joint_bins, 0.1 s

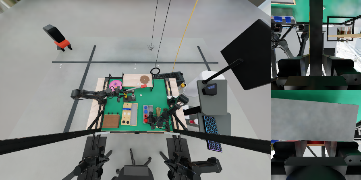R joints 49 107 44 22 38 29, -244 -107 58, -4 86 -51, -100 -5 0, 40. L joints 9 51 14 27 3 1, 39 144 190, 9 -98 -19, 100 9 0, 25. Camera -281 18 1024, 41 0 -91, 1 -100 0

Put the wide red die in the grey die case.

128 128 128 129 129 128 82 128 128 128 128 128 128 38
